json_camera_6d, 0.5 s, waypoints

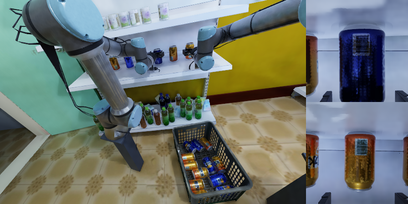R 278 -385 836, 3 -63 78, -98 12 13, 87. L 28 -391 923, 32 -63 71, -93 -8 36, 88. Camera 367, -18 -77 -61
{"right": {"position": [0.278, -0.385, 0.836], "rotation": [0.178, 0.770, 0.613, -0.984, 0.123, 0.131], "gripper": 0.087}, "left": {"position": [0.028, -0.391, 0.923], "rotation": [0.168, 0.776, 0.607, -0.931, -0.077, 0.356], "gripper": 0.088}}

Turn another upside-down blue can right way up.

{"right": {"position": [0.279, -0.385, 0.836], "rotation": [0.183, 0.769, 0.613, -0.983, 0.131, 0.129], "gripper": 0.088}, "left": {"position": [0.003, -0.348, 0.866], "rotation": [0.176, 0.770, 0.613, -0.929, -0.076, 0.363], "gripper": 0.087}}
